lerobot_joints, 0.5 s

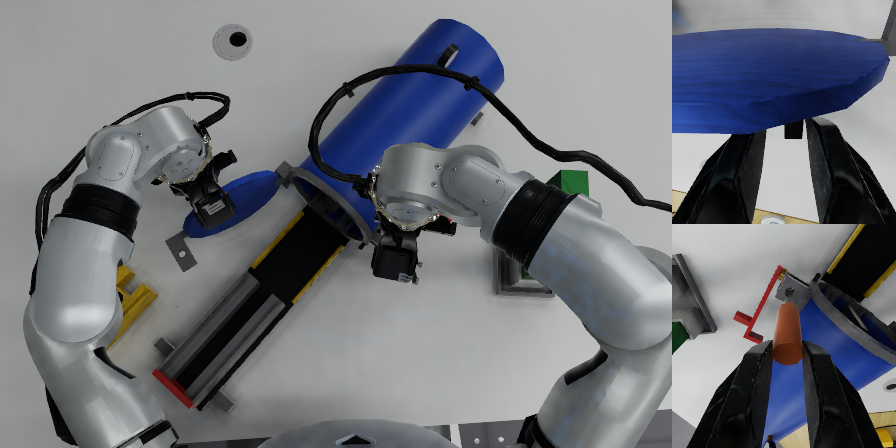R joints -116 -46 110 5 21 -25 70, 277 -61 187, 5 -1 -100, 23 97 1, 17. L joints -85 47 -89 45 1 -45 -73, 346 169 124, 4 5 -100, -50 87 2, 23. Camera 123 12 839, 23 -1 -97, -4 -100 0
{"right_j1.pos": -116.4, "right_j2.pos": -45.9, "right_j3.pos": 110.2, "right_j4.pos": 4.7, "right_j5.pos": 21.2, "right_j6.pos": -24.6, "right_j7.pos": 69.5, "right_grip.pos": 20, "left_j1.pos": -85.0, "left_j2.pos": 46.5, "left_j3.pos": -89.1, "left_j4.pos": 44.6, "left_j5.pos": 1.0, "left_j6.pos": -44.6, "left_j7.pos": -72.8, "left_grip.pos": 28}

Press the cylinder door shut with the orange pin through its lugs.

{"right_j1.pos": -116.4, "right_j2.pos": -45.9, "right_j3.pos": 110.2, "right_j4.pos": 4.7, "right_j5.pos": 21.2, "right_j6.pos": -24.6, "right_j7.pos": 69.5, "right_grip.pos": 2, "left_j1.pos": -85.3, "left_j2.pos": 46.4, "left_j3.pos": -89.0, "left_j4.pos": 44.8, "left_j5.pos": 1.6, "left_j6.pos": -44.1, "left_j7.pos": -73.1, "left_grip.pos": 0}
